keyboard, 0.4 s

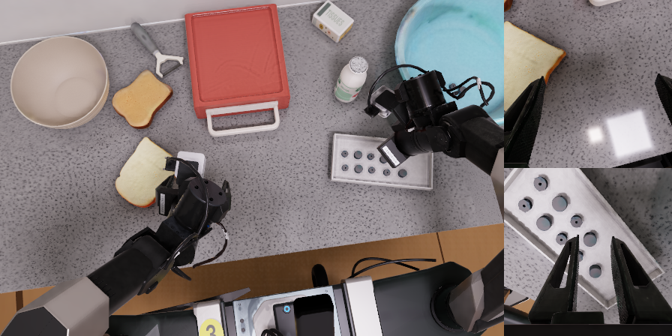R 263 885 247, -17 97 18, 75 1 66, 25. L -96 843 159, 7 77 64, 99 0 -11, 94. Camera 987, 0 98 22, 100 0 0

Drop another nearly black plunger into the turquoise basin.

R> a9 f19 s7 i1 q2 x1
